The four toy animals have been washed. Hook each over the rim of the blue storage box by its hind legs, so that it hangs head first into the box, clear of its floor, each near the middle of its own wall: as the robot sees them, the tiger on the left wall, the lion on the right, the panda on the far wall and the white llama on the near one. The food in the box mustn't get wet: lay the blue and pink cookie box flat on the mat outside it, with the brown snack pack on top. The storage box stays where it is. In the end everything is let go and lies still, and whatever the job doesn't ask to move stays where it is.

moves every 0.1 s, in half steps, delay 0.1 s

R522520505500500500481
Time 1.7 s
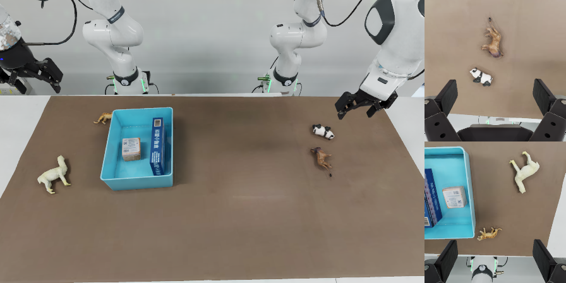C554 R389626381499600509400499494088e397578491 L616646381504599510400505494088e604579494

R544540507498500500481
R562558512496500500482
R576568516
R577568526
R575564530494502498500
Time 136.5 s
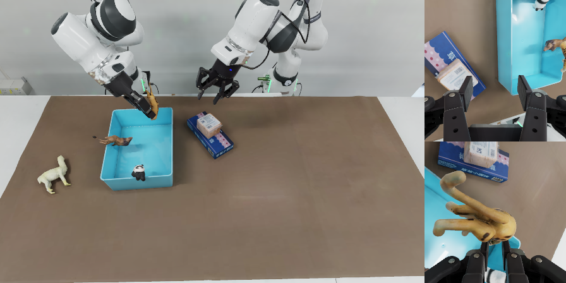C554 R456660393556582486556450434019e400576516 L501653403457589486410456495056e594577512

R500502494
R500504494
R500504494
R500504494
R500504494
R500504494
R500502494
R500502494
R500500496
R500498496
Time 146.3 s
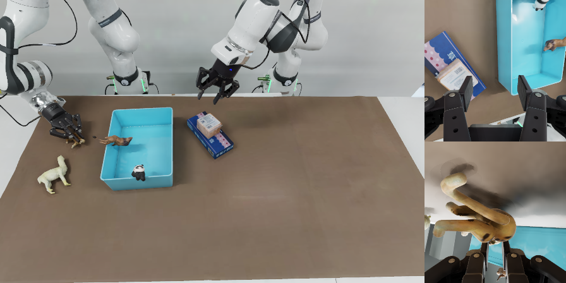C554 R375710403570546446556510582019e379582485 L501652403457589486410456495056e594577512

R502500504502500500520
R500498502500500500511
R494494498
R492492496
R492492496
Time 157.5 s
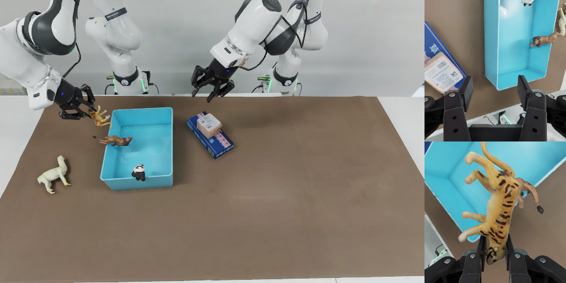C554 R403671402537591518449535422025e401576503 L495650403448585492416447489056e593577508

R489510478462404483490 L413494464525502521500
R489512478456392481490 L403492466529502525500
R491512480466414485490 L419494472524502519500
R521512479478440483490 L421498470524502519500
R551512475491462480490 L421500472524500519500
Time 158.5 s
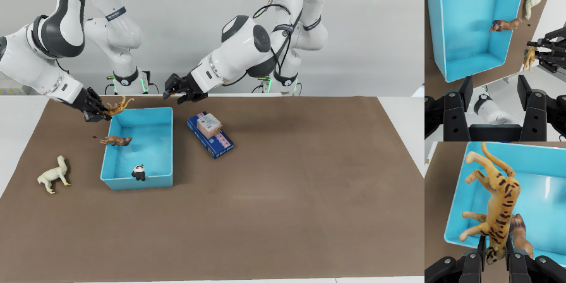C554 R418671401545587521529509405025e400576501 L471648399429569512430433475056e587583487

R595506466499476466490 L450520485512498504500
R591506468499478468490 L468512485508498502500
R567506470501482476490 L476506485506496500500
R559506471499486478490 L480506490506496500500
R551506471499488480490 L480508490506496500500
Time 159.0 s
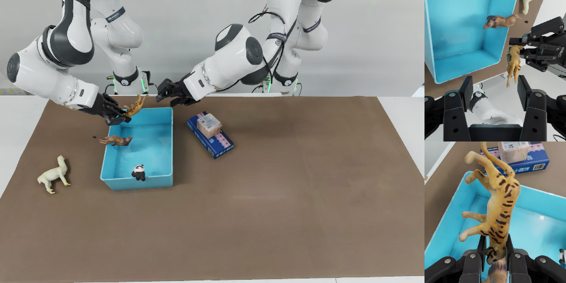C554 R433671399554580526541502409025e400577495 L466650398427567516432432473056e585586482

R549504473499488480490 L482510490506498500500
R543506475500490482490 L486510490
R537506475500492484490 L492508490
R531506475500492484490 L498504494
R529506475500494486490
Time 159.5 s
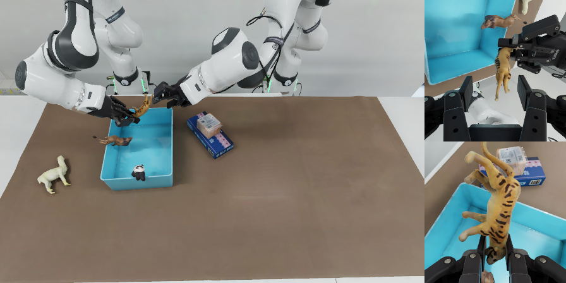C554 R441671398559575529547497412025e400577492 L463651397426566517433432470056e584587480

R527506475500494486490 L506498502
R527506477500494486490 L506498504
R527506477500494486490 L506500504
R521506477502496488490 L506500504
R515506478502496490490 L506500504
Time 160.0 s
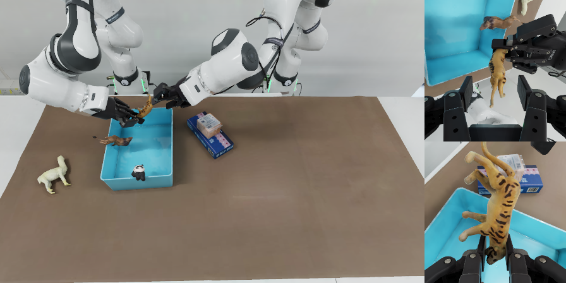C554 R445671398561573530550494413025e400578490 L463651396426565517433432469056e583588479

R511506478502498492490 L508500504
R509506478502498492490 L506500504
R509506478502498492490 L506500504
R509506478502498492490 L506500504
R506506480502498494490 L506502504
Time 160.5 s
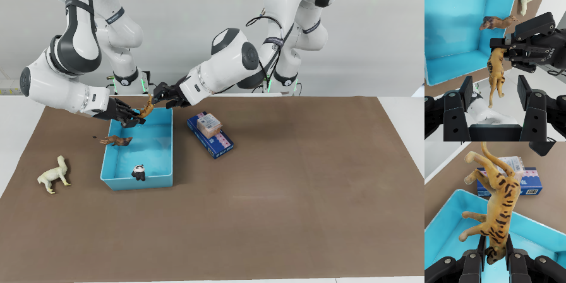C554 R446671397562572531550494414025e400578489 L463650396426565517433432470056e583588479

R502506486 L506504504
R500502492 L506504504
R498498498 L504506504
R496494502 L504504502
R496494504 L502502502
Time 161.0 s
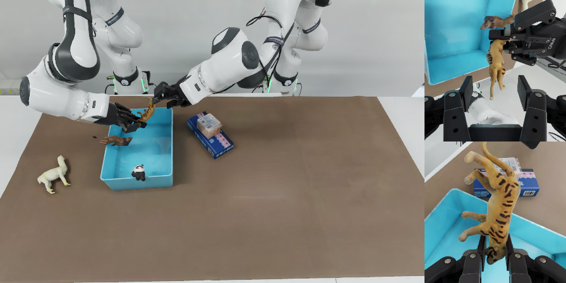C554 R447672394563570532551494414025e399579484 L464650397427566517433433470056e584588480

R498496504
R498498506
R500498506
R498498506
R498498506
R498498506
R498500506
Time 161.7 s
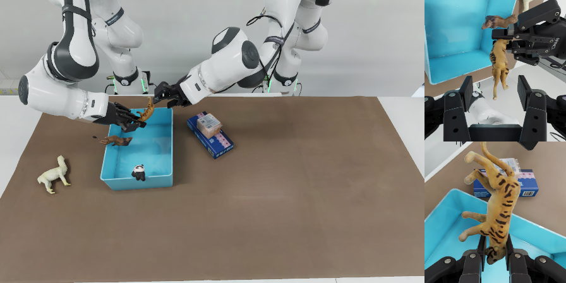C554 R447671394564570532551493414025e399579485 L464651397427566517432433470056e584587480

R498502506
R498504506
R498504504
R500504502
hold
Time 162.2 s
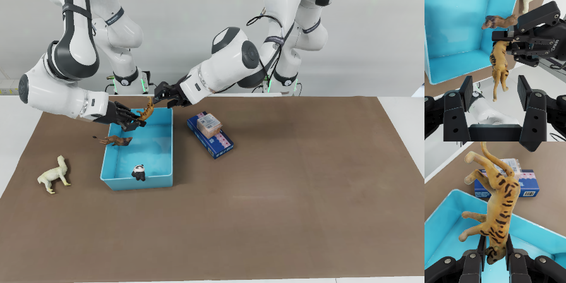C554 R447671395563570532551493414025e399579485 L464651397427566517432433470056e584587480

hold
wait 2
L478520501506496500500
L454538503510494498500
L434552504514492498500
L424558504510494500500
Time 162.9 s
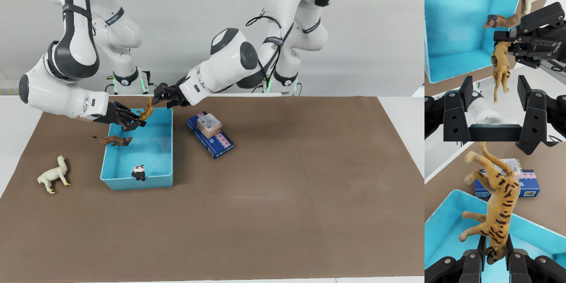C554 R447671395563570532551493414025e399579486 L463653398427567517432435467056e583588479

L422554500506496502500
L436538494
L448522489
L464510485
L472502485
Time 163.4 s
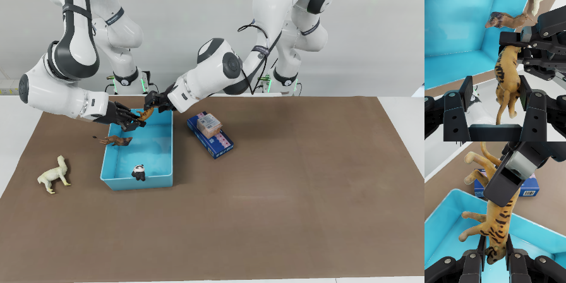C554 R447671395563570532551493414025e399579486 L454662401428567518432437463056e579591476

L476498485500500504487
L476498485500500504487
L476498485500500504488
L478502487
L480504490
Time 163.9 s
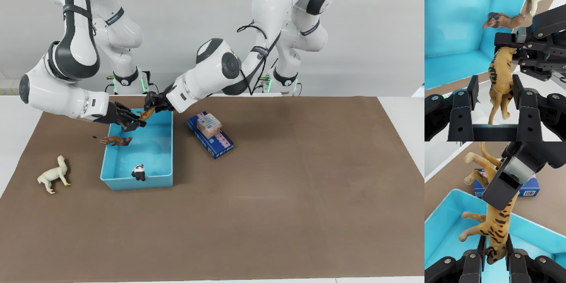C554 R447671395563571532551493414025e399579486 L453661400427566518432436463043e578592475

L484504492
L490500494
L496498498
L500496500
L502496502
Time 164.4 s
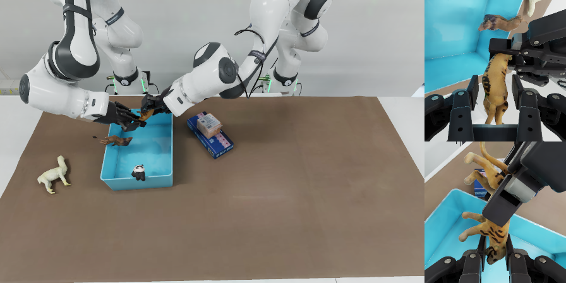C554 R447671395563571532551493414025e399579486 L451662399426565518433435463043e577594473

L504498504500500498460
L504498504500500498460
L504498504500500498460
L502496504500500500472
L502496504500500500472
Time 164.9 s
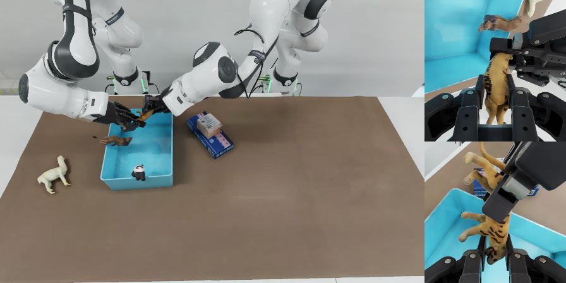C554 R446671395563571531550493414025e399579486 L451662398427566518433436463028e577594473

L502496504500500500472
L502496504
L502496504
L502498504
L502498504
L502498504
L502498504
R502500502500500500517 L502498504
R500500502500500500517 L502498504
R500500502500500500517
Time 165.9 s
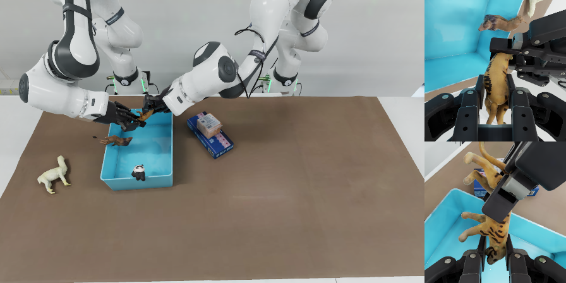C554 R447671395563571531551493414028e399579486 L451662399427566518433436463028e577593473

R498502500500500500510
R494502498 L504504498
R492502498 L506508496
R492502498 L506508496
R494502498 L504506498
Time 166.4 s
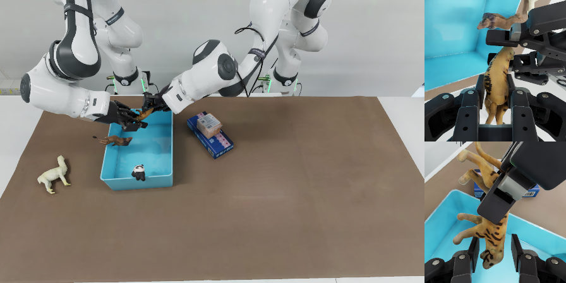C554 R447671395563571532551493414042e399579486 L451661399427566518433436463028e577593474

R496502500
hold
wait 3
R478480489
R460458481
R449442475
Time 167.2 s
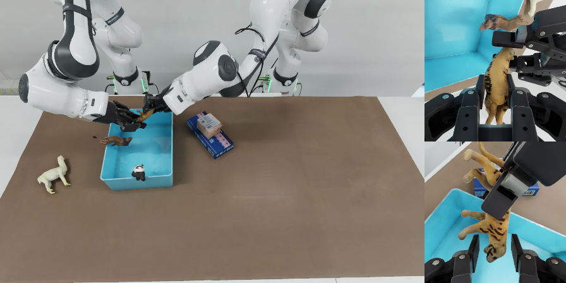C554 R446671395564570531550493414042e399579486 L451662399427566518433436463028e577593474

R455444475
R457450477
R462460481
R464468483500496506500
R468472483502496506500
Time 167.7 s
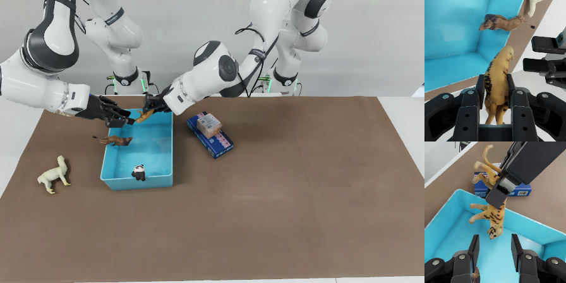C554 R439661391566569530549491413042e398579486 L451662399427566518433436462028e577593474

R470478485502496506500
R474482485502496506500
R476486485502496506500
R478488485502496506500
R478490485504496504500
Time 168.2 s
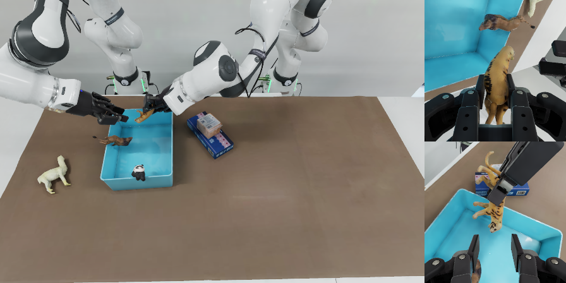C554 R435657390566569529549490413042e397579486 L451662399427566518433436462028e577593474

R478490485504496504500
R480494486504496506500
R484500488502496506500
R488502490502496506500
R490504492502496506500
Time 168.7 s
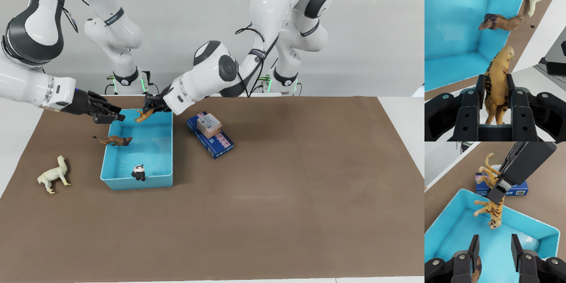C554 R434655389566569529549491413042e396579485 L451662399427566518433436462028e577593474

R490504492502496506500
R490504492502496506500
R492502492
R496500492
R500500494
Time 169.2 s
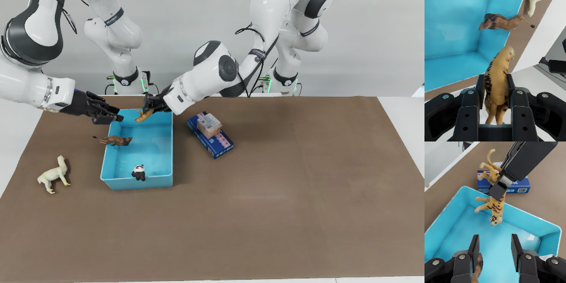C554 R432655388564571531550492414042e396579484 L451662399427566518433436463028e577593474

hold
hold
R504500502
R504500504
R502500504
